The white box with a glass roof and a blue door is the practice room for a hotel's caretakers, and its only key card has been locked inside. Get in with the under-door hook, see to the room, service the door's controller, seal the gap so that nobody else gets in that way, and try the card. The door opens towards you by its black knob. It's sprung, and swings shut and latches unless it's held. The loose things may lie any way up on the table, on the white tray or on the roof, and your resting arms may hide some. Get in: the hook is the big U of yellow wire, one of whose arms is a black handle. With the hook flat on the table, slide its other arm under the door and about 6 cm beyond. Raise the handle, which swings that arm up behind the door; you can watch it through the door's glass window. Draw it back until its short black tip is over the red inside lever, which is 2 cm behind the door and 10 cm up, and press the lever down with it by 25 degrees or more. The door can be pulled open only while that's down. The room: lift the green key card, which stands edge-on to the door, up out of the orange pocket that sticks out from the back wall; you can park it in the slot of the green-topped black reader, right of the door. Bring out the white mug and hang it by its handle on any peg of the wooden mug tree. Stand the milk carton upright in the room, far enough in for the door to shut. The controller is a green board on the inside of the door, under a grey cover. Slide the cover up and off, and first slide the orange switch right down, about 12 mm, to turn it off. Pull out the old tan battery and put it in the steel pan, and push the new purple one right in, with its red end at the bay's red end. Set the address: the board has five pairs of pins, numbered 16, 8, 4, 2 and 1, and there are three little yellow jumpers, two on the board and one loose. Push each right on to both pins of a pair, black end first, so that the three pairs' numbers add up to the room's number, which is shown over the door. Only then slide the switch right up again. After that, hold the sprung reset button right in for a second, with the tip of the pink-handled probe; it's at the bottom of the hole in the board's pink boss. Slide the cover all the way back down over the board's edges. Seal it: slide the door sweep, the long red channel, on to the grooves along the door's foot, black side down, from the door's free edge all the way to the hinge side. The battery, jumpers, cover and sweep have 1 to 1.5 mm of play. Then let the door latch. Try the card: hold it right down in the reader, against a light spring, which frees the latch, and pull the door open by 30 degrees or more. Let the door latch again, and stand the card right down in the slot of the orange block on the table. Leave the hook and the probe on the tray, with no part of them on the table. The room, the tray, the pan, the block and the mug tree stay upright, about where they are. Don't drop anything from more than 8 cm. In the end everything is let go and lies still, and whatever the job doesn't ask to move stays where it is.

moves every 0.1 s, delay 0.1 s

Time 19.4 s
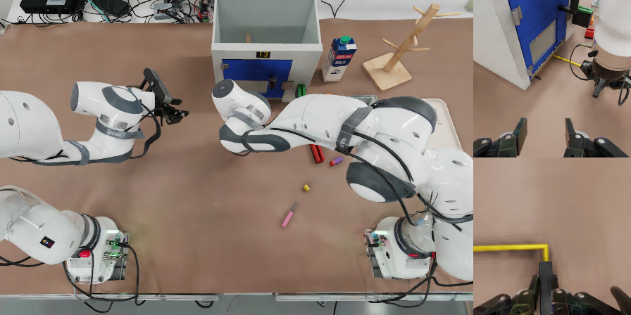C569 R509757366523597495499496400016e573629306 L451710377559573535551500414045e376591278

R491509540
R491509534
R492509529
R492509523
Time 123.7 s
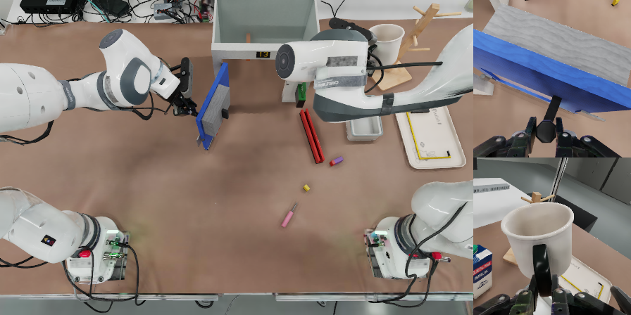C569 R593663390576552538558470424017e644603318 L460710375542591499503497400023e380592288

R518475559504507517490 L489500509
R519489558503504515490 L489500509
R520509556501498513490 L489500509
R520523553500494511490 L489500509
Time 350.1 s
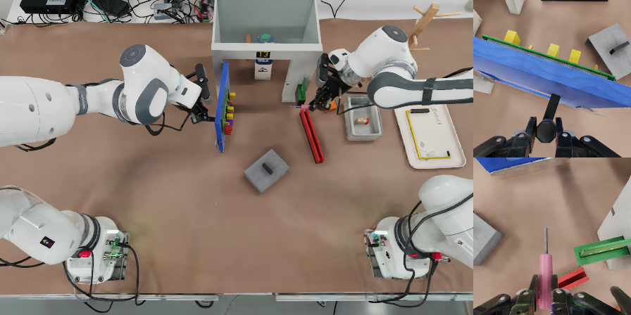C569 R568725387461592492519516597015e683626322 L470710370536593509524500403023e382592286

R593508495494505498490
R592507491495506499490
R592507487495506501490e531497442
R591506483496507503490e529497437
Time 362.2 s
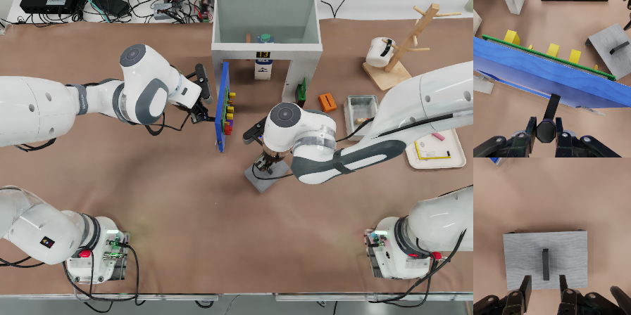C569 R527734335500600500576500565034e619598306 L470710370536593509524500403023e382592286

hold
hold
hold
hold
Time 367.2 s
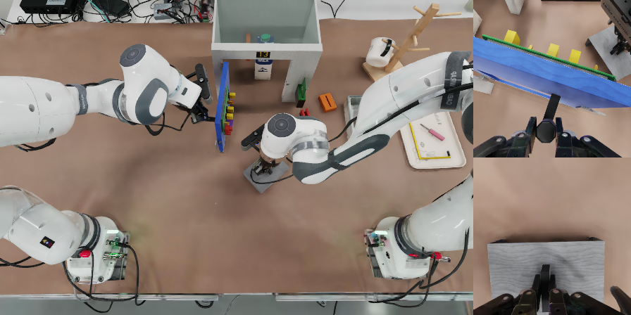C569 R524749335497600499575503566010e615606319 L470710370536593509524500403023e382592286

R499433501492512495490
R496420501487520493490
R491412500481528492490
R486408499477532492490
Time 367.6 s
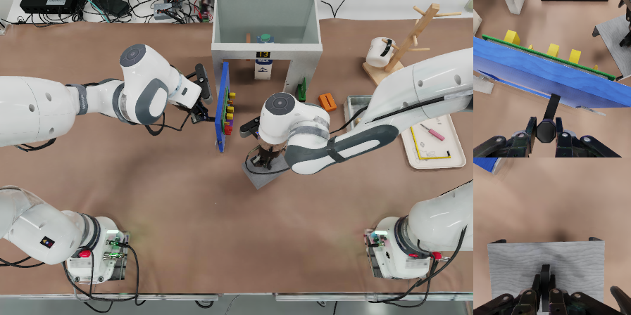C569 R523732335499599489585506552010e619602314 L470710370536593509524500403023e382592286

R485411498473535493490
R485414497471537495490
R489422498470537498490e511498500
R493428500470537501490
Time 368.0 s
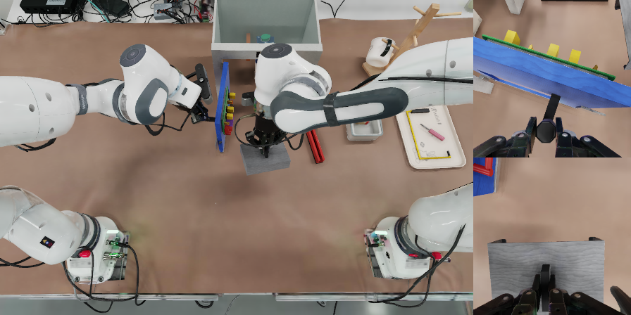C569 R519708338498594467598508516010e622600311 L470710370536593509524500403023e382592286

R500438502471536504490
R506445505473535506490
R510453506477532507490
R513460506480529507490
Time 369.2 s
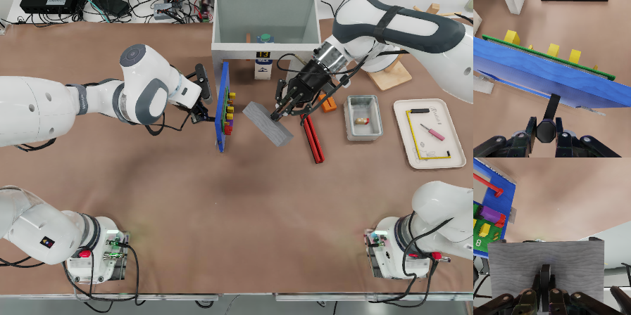C569 R524679352431552449562507422010e622593291 L470710370536593509524500403023e382592286

R479492526491531522490
R474494528492531523490
R470495526494529522490
R469495525495527522490
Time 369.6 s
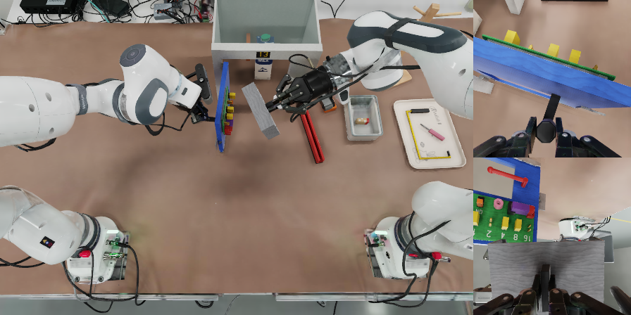C569 R519679360409531471532506406010e619593287 L470710370536593509524500403023e382592286

R471494522495523520490
R472493520496520519490
R474491519496518518490
R476490520496517518490
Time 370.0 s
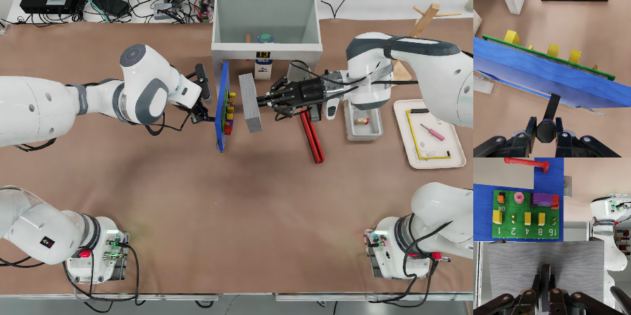C569 R512681366402517493508504400010e621593289 L470710370536593509524500403023e382592286

R477491516497513516490e531509547
R479492514498510513490
R479492512499508511490
R478490513499507510490
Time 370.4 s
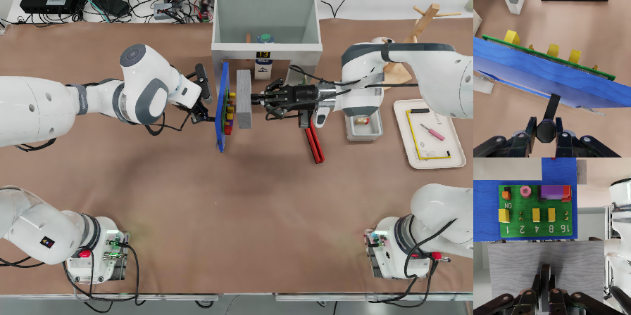C569 R508682368400508504496501400010e627594298 L470710370536593509524500403023e382592286

R478489513500506509490
R479489513501505508490
R481490513501505506490
R482491513501504505490
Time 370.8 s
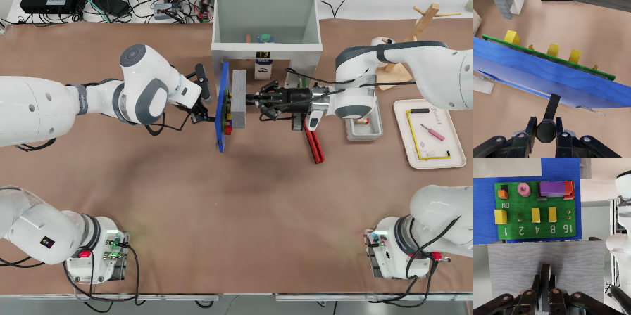C569 R504683369400503506494499400010e631597307 L470710370536593509524500403023e382592286

R484490512501504505490
R485490511502504505490
R488489510502504505490
R490489510502504504490
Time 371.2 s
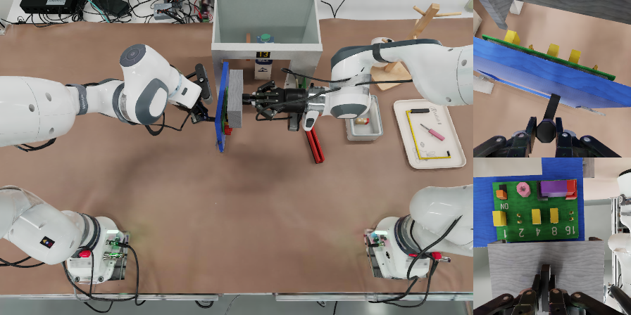C569 R502684370400503507493499400010e632599311 L470710370536593509524500403023e382592286

R491488510502504504490
R492488510502504504490
R492487510502503504490
R492488509502503504490
R492488509502503504490
R492488509502503504490
R492488509502503504490
R492488509502503504490
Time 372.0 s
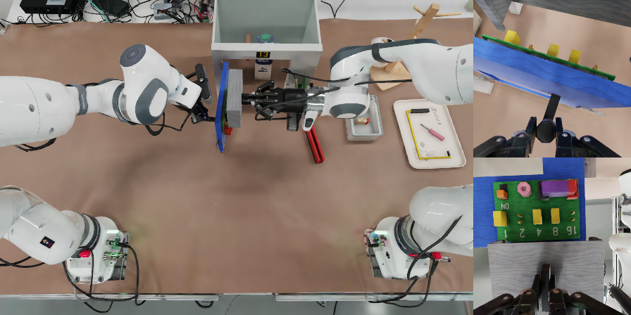C569 R501684370400502507493499400010e632599312 L470710370536593509524500403023e382592286

R493490507501503504490
R495493505501502503490
R498497502
R499498502
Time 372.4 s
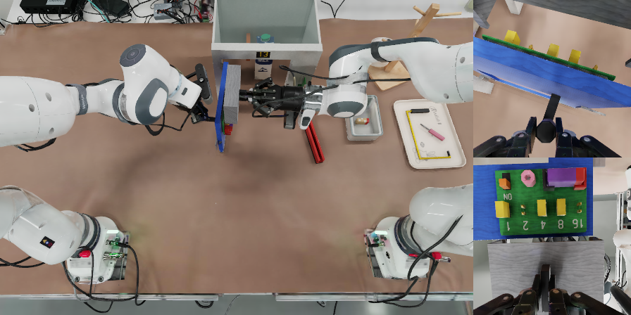C569 R499682372400500509491500400010e632600313 L470710370536593509524500403023e382592286

hold
hold
hold
hold
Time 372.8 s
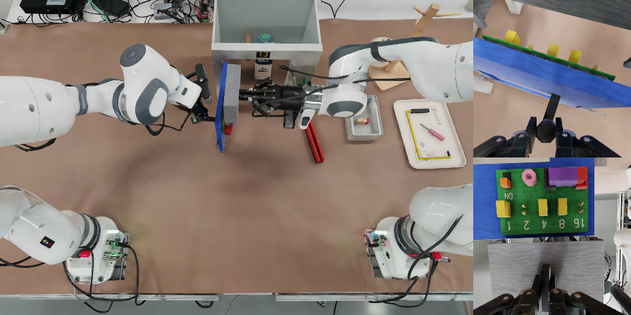C569 R499682372400499509491500400010e633600313 L470710370536593509524500403023e382592286

hold
hold
hold
hold
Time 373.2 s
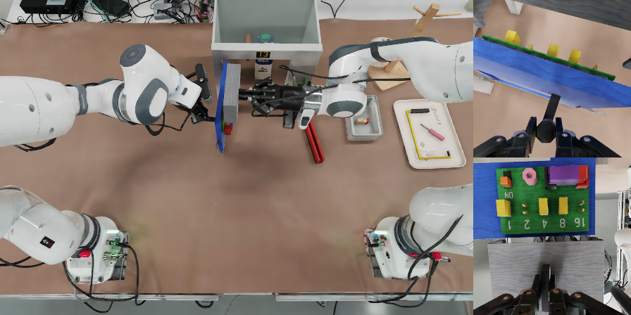C569 R499681372400499510490500400010e632600313 L470710370536593509524500403023e382592286

R500501500500501500490
R499502501501503501490
R498503501
R497504499
R497505499
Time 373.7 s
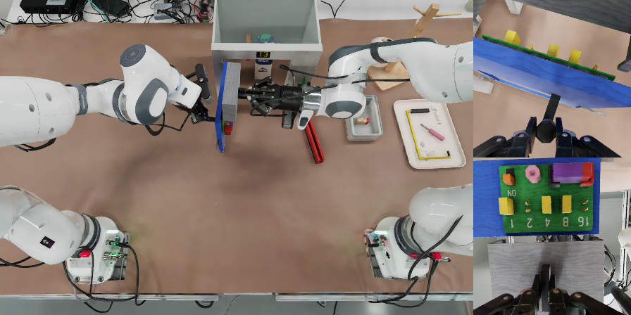C569 R499681373401498512488501401010e632600314 L470710370536593509524500403023e382592286

R497505500
R497505501
R496504501
R496504502
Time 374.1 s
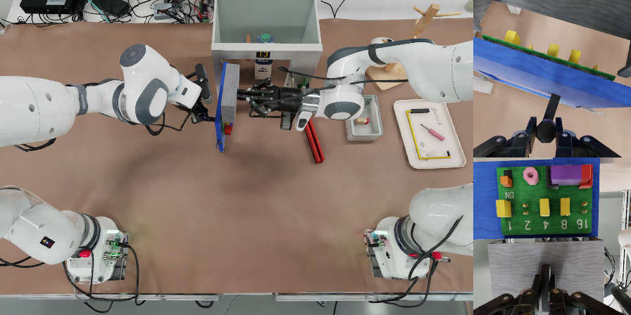C569 R498682373401497512488501401010e632601315 L470710370536593509524500403023e382592286

R495504501
R496503502
R496503502
R496503502
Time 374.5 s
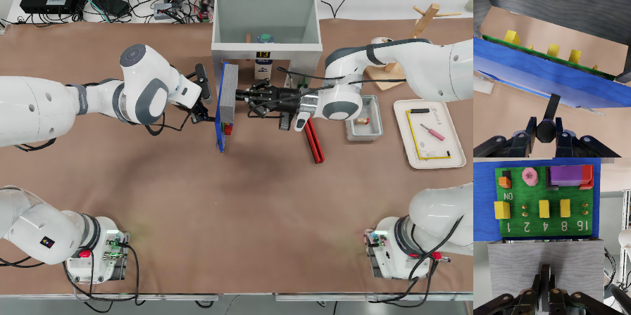C569 R497682373401497512488501401010e632601316 L470710370536593509524500403023e382592286

R496503502
R497504501
R498504501
R498505500
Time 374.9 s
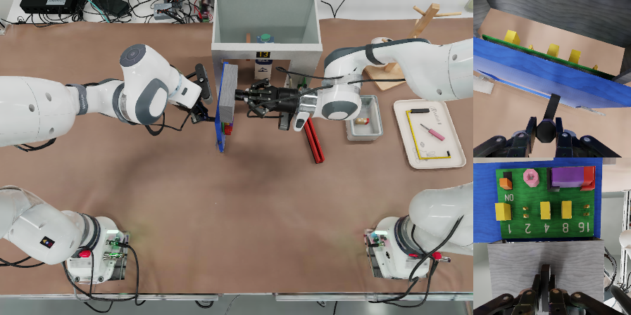C569 R496683373401497513487501401010e632602317 L470710370536593509524500403023e382592286

R498505500
R498506500
R498507500
R498507500
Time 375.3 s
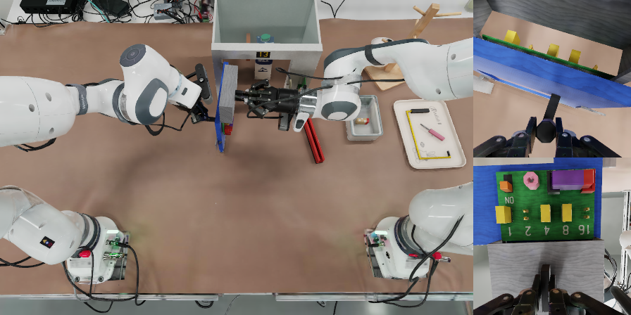C569 R496684373401497513487501401010e632603318 L470710370536593509524500403023e382592286

R498508500
R498507500
R498507500
R498505500
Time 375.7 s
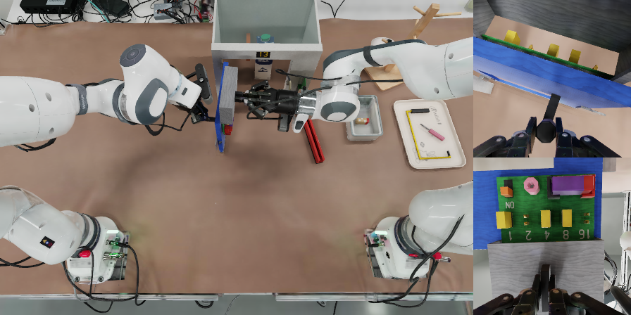C569 R496686373401497513487501401010e632604320 L470710370536593509524500403023e382592286

R498504500
R498503500
R498502500
R498502500
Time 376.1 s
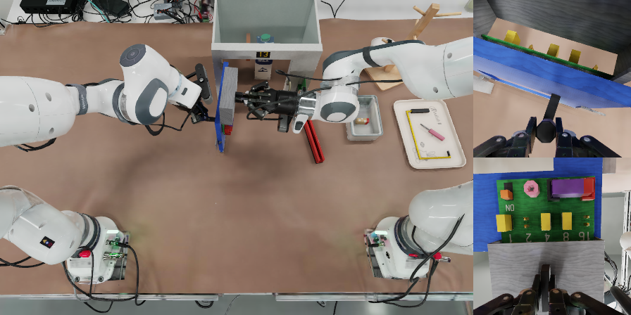C569 R496686373401497513487501401010e633604320 L470710370536593509524500403023e382592286

R498502500
R498502500
R498502500
R498502500
R498502500
R498502500
R498502500
R498502500
R499505500500500498490
R501508499
R501511499499500498490
R502512499499500498490
R502513500
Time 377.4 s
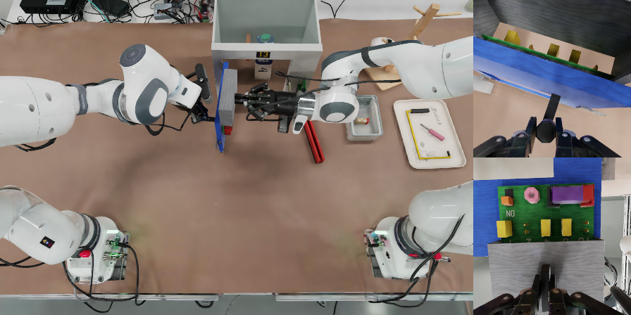C569 R496689373401500513487501401010e632605321 L470710370536593509524500403023e382592286

R502513500
R501513500500499499490
R501513500500499498490
R501513500
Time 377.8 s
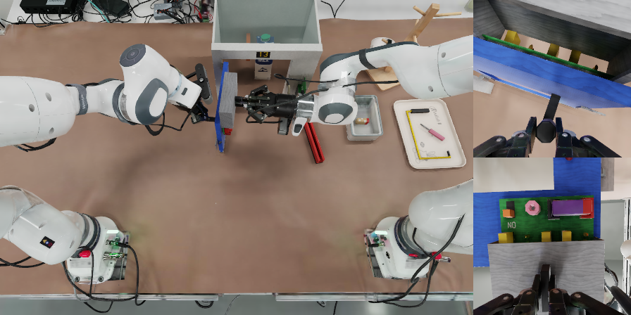C569 R496693373401501514486500401010e632606323 L470710370536593509524500403023e382592286

R501512499500499498490
R502512499
R502512499500499498490
R501512499
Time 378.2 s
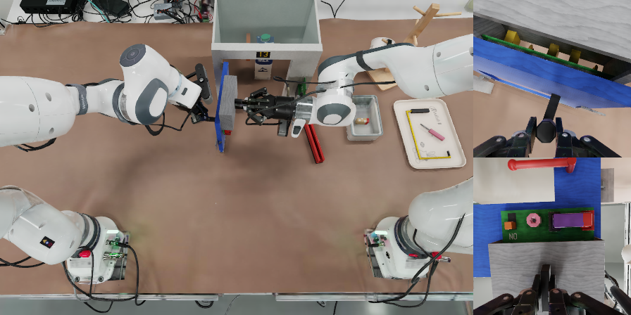C569 R496697373401503514486500401010e632608326 L470710370536593509524500403023e382592286

R501513499
R501514499500499498490
R501514499
R500514500500499498490
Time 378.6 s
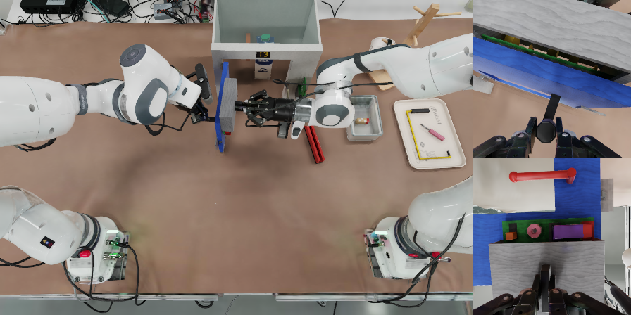C569 R496701373401505514486500401010e632610328 L470710370536593509524500403023e382592286

R500513500500498498490
R500513500
R500513500500498498490
R500513500
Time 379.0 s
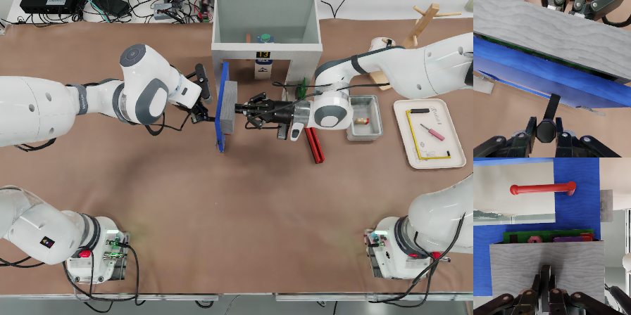C569 R496705373401506514486500401010e631612330 L470710370536593509524500403023e382592286

R500512500
R500511500
R500509500
R500506500
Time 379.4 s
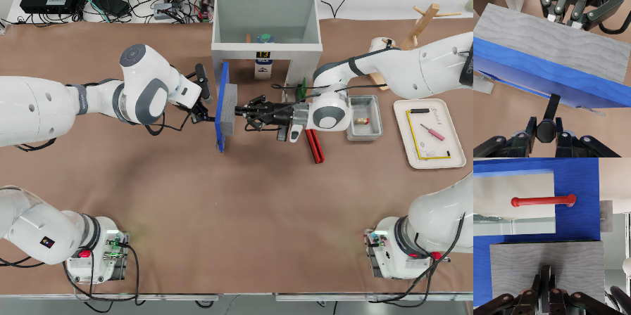C569 R496708373401507514486500401010e631613332 L470710370536593509524500403023e382592286

R500504500
R500504500
R501504500
R501504500
R501504500
R500504500
R501504500
R501504500
R501504500
R501504500
R500504500
R501504500
R501504500500498499520
R501504500500498499520
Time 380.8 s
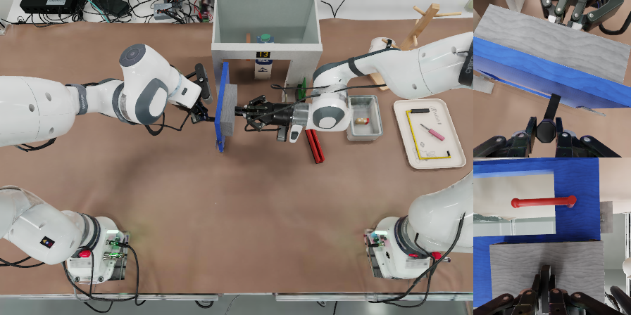C569 R496708373401507514486500401010e631614332 L470710370536593509524500403023e382592286

R501504500500498499520
R500503499500498500510
R501501497
R501500497
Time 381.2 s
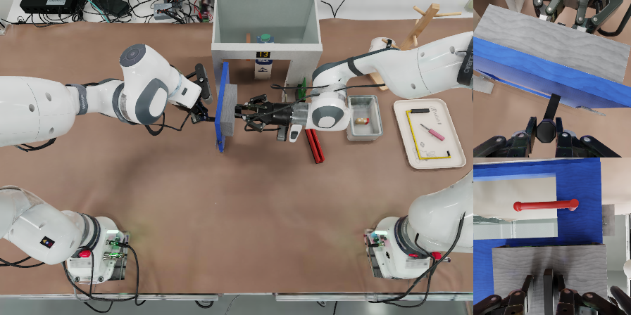C569 R496709374401508514486500401030e631614333 L470710370536593509524500403023e382592286

R501499497
R501498497
R501498497
R501498497
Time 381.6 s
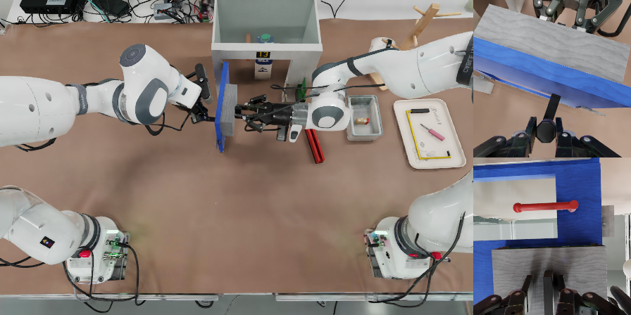C569 R496710374401508514486500401030e631615333 L470710370536593509524500403023e382592286

R501498498
R507496498500500501500
R513493497499501501500
R524492496499502501519
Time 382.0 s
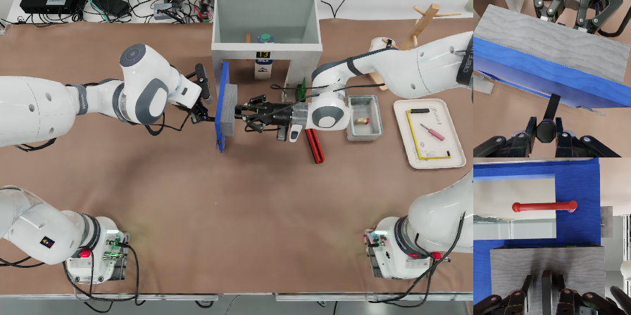C569 R496710374401508513487501401030e631615333 L470710370536593509524500403023e382592286

R534491493499501501519
R544497483502496497518
R552503474506490493505
R552514463510482487500
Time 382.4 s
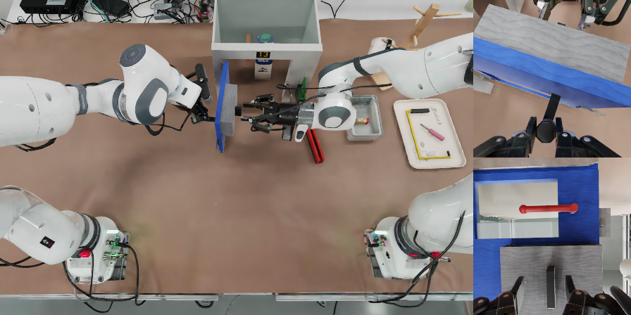C569 R502710373401508512489502401049e634613332 L470710370536593509524500403023e382592286

R549522454514476482500
R546528451516472478500
R545532451518471475500
R548533457520470474500
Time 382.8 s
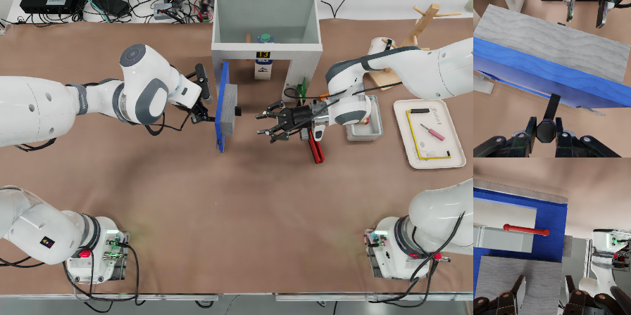C569 R516719361404526485520519404049e636608326 L470710370536593509524500403023e382592286

R551533462521470473500e481472459
R555531471522471473500
R558530478523471473500
R562527486524472473500
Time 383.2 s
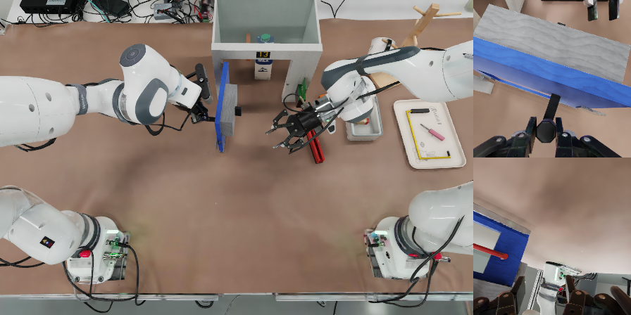C569 R529729352422552465555530422049e633603319 L470710370536593509524500403023e382592286

R565524493526471473500
R565519500527471473500
R565514505528471474500
R562507511528472476500
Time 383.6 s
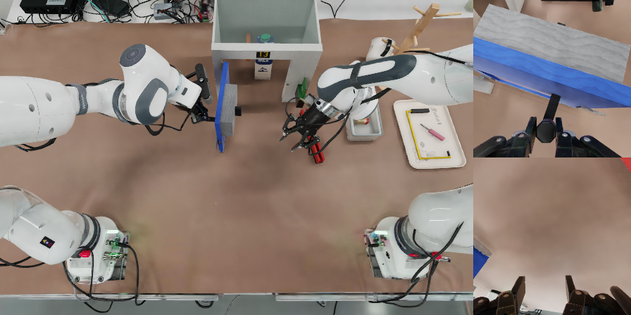C569 R543736353447575462580531450049e629600313 L470710370536593509524500403023e382592286

R559502515528473477500
R555497519527474479500
R551494521526475480500
R547492521524477482500
